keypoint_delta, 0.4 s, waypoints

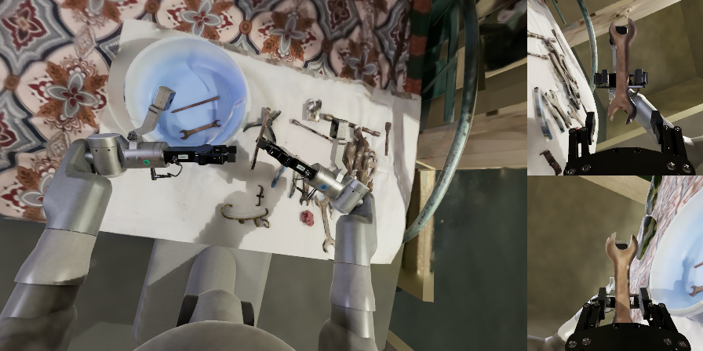R 106 498 84, -88 -10 47, 9 93 36, 39. L 31 515 62, 99 -11 3, -9 -93 -36, 64. Camera 713, 21 98 2, 98 -21 0

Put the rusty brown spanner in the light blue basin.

R499499500505535515497464487 L502499500500508503498493497
